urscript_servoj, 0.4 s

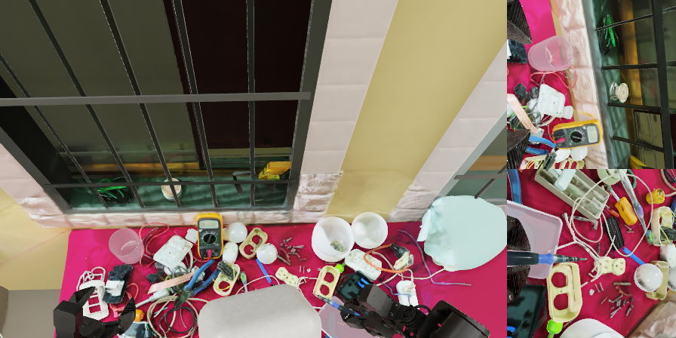R joints 60 -66 -21 -139 -29 31 22, 248 -244 81, 32 48 -82, 85 -53 2, 16. L joints 56 7 48 -161 27 48 -33, 277 329 234, 80 -23 -56, -28 -96 0, 92. Camera 7 0 1334, 47 -1 -88, -2 -100 -1
servoj([1.0410, -1.1563, -0.3701, -2.4233, -0.4978, 0.5489, 0.3807]) # right
rq_move(211) # right
servoj([0.9722, 0.1227, 0.8401, -2.8072, 0.4798, 0.8315, -0.5779]) # left
rq_move(0) # left

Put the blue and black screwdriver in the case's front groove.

servoj([1.1603, -0.8955, -0.4526, -2.1321, -0.4530, 0.0858, 0.5317]) # right
rq_move(255) # right
